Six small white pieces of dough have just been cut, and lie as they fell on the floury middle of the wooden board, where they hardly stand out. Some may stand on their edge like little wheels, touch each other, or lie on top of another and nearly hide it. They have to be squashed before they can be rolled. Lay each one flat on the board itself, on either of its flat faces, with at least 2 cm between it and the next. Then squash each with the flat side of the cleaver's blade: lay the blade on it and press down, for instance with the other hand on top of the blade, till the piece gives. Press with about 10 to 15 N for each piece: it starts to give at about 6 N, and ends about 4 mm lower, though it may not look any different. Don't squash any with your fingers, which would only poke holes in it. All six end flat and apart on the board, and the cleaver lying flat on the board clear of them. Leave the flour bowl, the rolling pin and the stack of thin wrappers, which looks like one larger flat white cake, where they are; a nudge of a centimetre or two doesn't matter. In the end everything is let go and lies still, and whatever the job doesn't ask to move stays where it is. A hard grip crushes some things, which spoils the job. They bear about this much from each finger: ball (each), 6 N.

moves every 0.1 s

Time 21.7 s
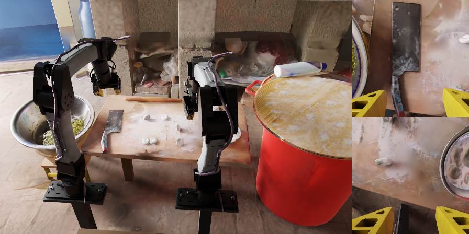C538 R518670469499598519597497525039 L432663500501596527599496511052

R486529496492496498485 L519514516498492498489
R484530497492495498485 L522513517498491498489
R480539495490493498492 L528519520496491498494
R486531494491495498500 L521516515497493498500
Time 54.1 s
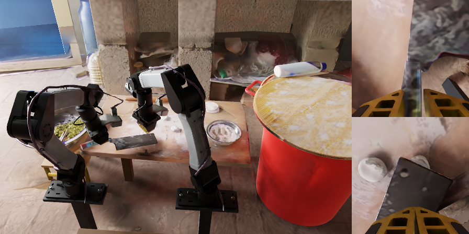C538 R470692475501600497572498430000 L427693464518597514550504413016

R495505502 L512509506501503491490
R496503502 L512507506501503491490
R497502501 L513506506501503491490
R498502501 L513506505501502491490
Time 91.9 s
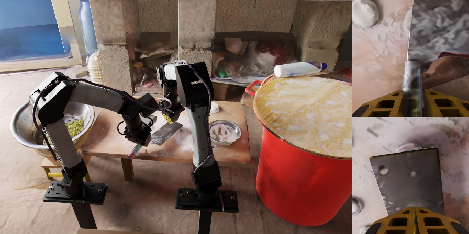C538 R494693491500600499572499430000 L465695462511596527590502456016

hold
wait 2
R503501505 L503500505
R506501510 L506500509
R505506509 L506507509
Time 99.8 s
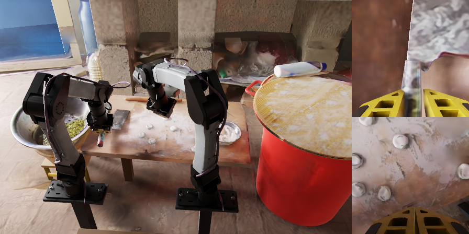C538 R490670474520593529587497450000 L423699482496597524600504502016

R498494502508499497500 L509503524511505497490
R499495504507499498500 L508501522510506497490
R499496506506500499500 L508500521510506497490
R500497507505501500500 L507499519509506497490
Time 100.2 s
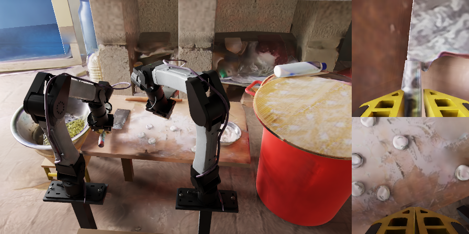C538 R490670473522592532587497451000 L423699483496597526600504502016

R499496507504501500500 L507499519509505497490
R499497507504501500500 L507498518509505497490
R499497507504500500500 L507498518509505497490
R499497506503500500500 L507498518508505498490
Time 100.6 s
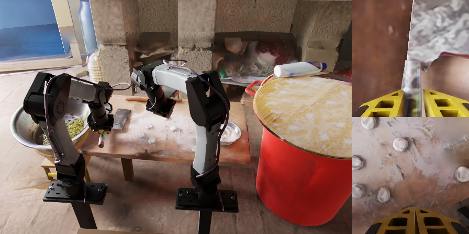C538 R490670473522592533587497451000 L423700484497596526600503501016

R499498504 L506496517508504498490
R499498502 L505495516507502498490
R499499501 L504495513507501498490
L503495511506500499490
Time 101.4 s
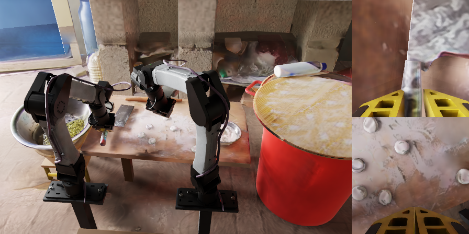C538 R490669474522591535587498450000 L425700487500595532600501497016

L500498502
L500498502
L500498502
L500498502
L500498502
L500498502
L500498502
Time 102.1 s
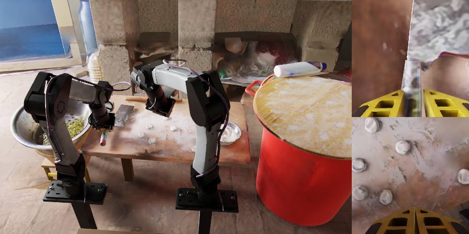C538 R489669474522591535587498451000 L425700488500595532600501497016

L500498502
L500498501
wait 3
L500507500501500500490
L500515500
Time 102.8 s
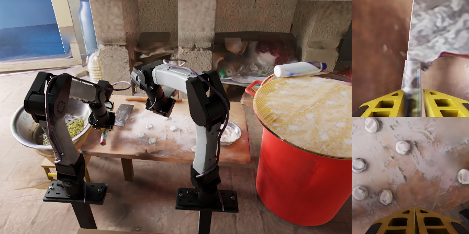C538 R489669474522591535587498451000 L425699488500594533600501498016

L500519500
L499522497
L499519493
L499513494
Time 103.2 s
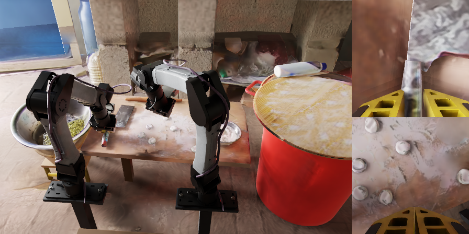C538 R489669474522591535587498451000 L425703489500594534600501498016

L499509495500500500534
L499509495500501500534
L498510492498501501526
L496513485495501502500
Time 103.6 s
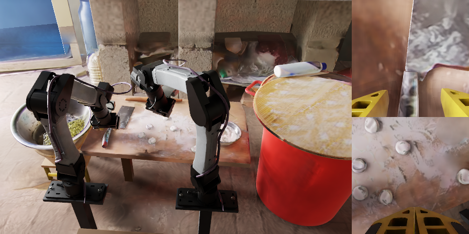C538 R489669474522591535587498451000 L426702492501592539600499498049

L496514482493501502500
L496511484494501502500
L498492488496501501500
L499475490497500501500
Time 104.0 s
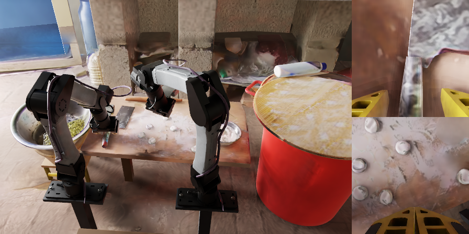C538 R489669474522591535587498451000 L425704488500594535600501498049

L501457483
L503445480
L504442468
L505445458497500501500
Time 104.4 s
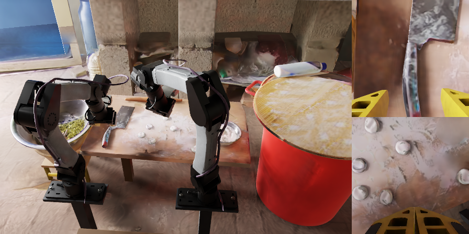C538 R489669474522591535587498451000 L426687483501592539600500497049

L502466465495499501500
L499484477494499501500
L497498487494498502500
L498500493496499501500
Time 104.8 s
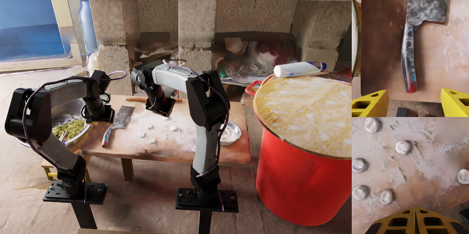C538 R489669474522591535587498451000 L426681476501593536600500497049

L500498498
L501497500
L501496502
L501496502
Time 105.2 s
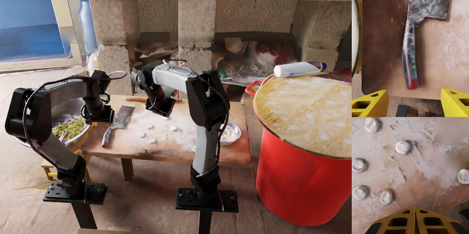C538 R489669474522591535587498451000 L426681475500594534600501498049

L501498502
hold
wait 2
R500500500500500500540
R500500500500500500540
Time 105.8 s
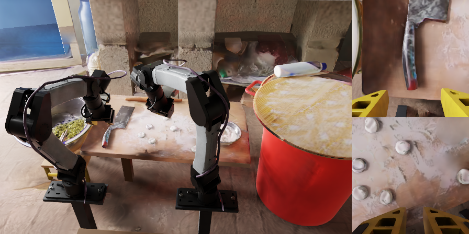C538 R489669474522591535587498451027 L426680476500594534600501498049

R500500500500500500540
R500500500500500500516
R500500500500500500508
hold
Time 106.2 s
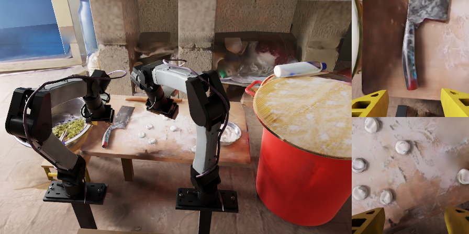C538 R489669474522591535587498451054 L426680476500594534600501498049

hold
hold
hold
hold
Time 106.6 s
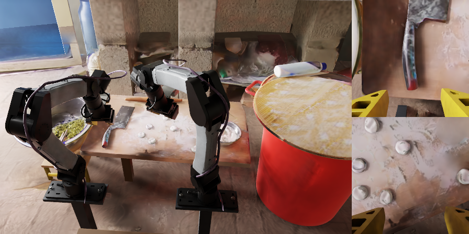C538 R489669474522591535587498451054 L426680476500594534600501498049

hold
hold
hold
hold
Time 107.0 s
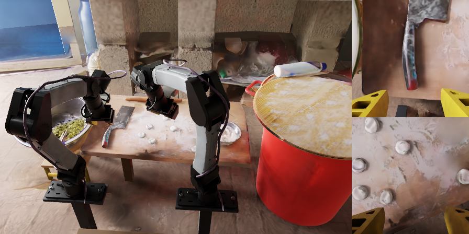C538 R489669474522591535587498451054 L426680476500594534600501498049

hold
hold
hold
hold
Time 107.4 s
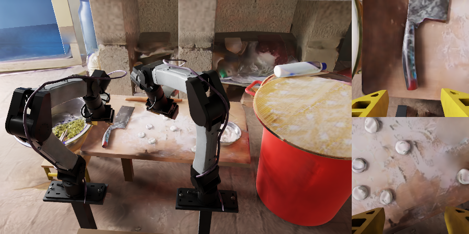C538 R489669474522591535587498451054 L426680476500594534600501498049

done
